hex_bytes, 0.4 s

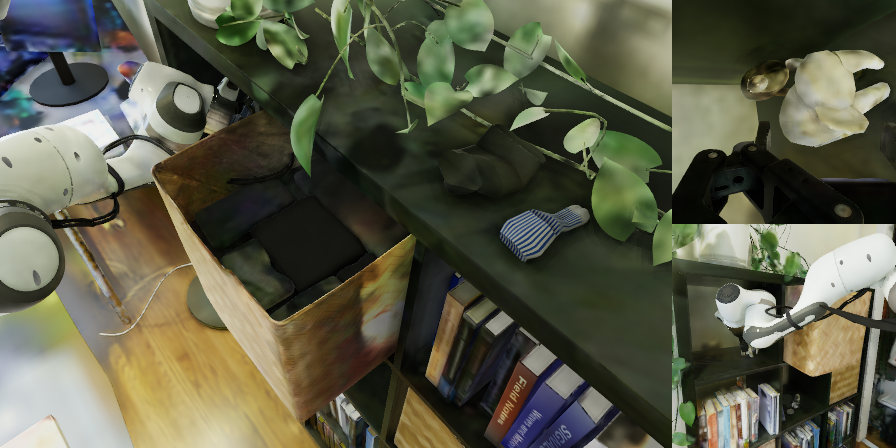R -77 697 820, 81 57 11, -54 81 -23, 81. Camera 906, 0 75 66, 100 0 0

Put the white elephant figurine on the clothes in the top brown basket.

8097EB8877F57E67FB152
